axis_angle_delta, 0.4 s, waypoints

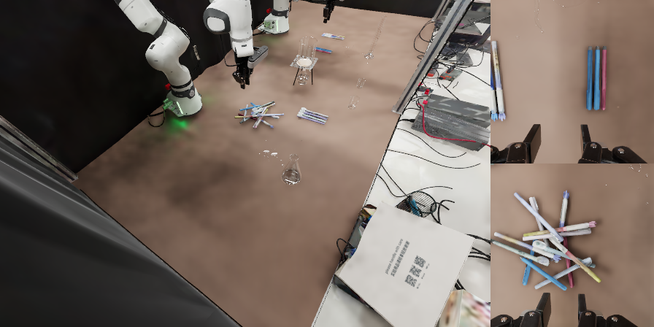R 327 -420 217, -3 0 -100, -4 -100 0, 30. L 373 461 173, -2 1 -100, 1 -100 -1, 43. Camera 886 -1148 840, -38 45 -81, 82 56 -8

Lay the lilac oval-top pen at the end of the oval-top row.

right position: -0.4 -0.1 0.4; rotation: 0.04 -0.97 -0.26 1.9; gripper: 3.0
left position: -0.4 -0.3 0.8; rotation: -0.22 -0.92 0.33 1.5; gripper: 4.4
